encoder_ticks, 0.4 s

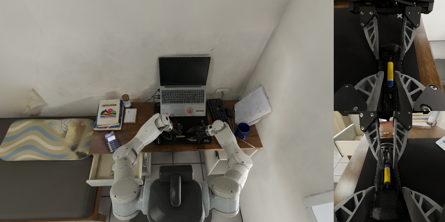R joints -43 -54 32 -47 30 -13 71, 476 -130 18, 3 85 -53, 100 -4 -1, 47. L joints 36 -75 -28 -64 -4 30 -62, 480 -75 42, 0 -57 -82, -100 2 -1, 18. Camera -123 35 1239, 56 -1 -83, -2 -100 0
1560,1437,2413,1508,2385,1895,2851,47,2453,1194,1733,1324,2002,2386,1342,18

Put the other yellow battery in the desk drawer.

1560,1437,2414,1508,2386,1895,2850,25,2461,1174,1738,1361,2006,2366,1351,0
